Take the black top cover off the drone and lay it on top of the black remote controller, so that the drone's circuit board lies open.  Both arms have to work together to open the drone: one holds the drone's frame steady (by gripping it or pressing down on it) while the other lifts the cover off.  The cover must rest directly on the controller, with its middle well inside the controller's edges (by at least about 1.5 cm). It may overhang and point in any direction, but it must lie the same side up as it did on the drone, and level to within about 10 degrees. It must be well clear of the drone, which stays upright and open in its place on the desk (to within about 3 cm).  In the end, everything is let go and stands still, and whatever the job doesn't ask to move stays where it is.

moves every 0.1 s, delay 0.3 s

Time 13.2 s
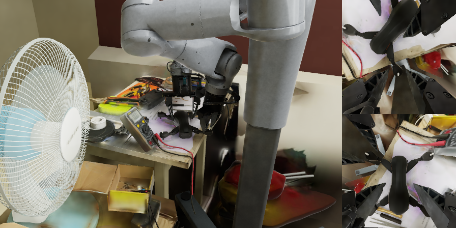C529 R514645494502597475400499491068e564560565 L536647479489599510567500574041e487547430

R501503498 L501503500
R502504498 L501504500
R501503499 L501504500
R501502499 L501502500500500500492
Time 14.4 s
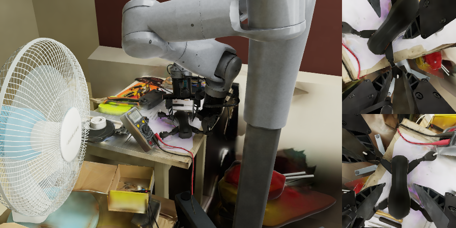C529 R514647494502597474400499491068e564561564 L536649479489599510567500575023e488548430

R500500500500500499492
R500499500500500500484
R500499500500500500484
R500499500500500500484
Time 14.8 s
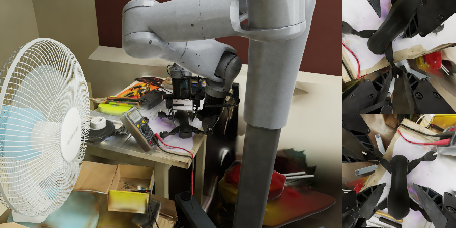C529 R514647494503597474400500491061e564561564 L536649479489599510567500574023e488548430

R500499500500500500484
R500499500500500500492
R500499500500500500492
R500500500500500500492
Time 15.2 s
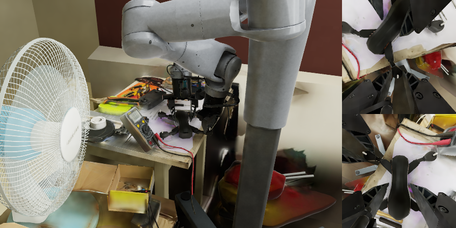C529 R515647494503597474400500491051e564561564 L536649479490599510567500575023e488548430

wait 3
R500494500
R500488500
R499487501
R497487503
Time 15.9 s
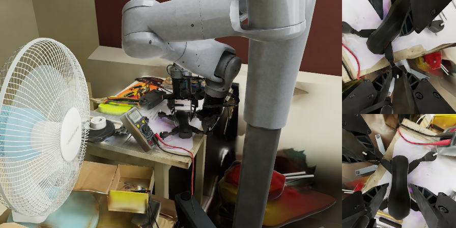C529 R515647494503597474400500490051e564561564 L536649479490599510567500575023e488548430

R497486505
R495485507500502501490
R495486507
R496486507
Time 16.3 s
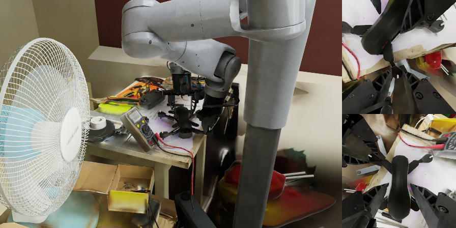C529 R515642494503597474400500490051e564559565 L536649479490599510567500575023e488548430

R496486506500501500490
R494491509500503500490
R493496512500504500490
R492499515500505500490
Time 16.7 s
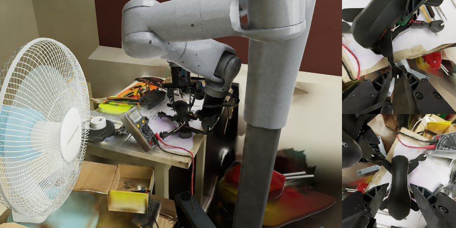C529 R513636497502597474400500492051e565556567 L536649479490599510567500575023e488548430

R492499515500505500490
R492498515500504501490
R491498515500504501490
R491498515501505500490
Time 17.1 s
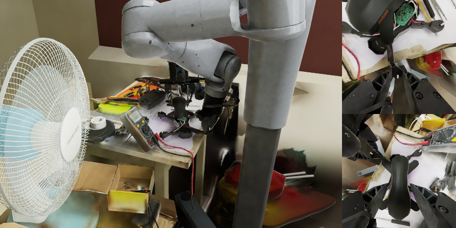C529 R511635501501596474400501498051e567555568 L536649479490599510567500575023e488548430

R494499510501503500490
R494499510500503500490
R493500512500503500490
R492500515500504500490
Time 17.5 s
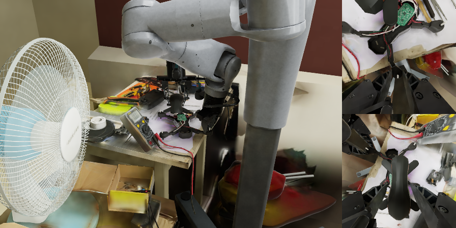C529 R508635506500597474400500503051e568554569 L536649479490599510567500575023e488548430

R492499515500504500490
R492499515500504501490
R492499515500504501490
R492500515500505500490
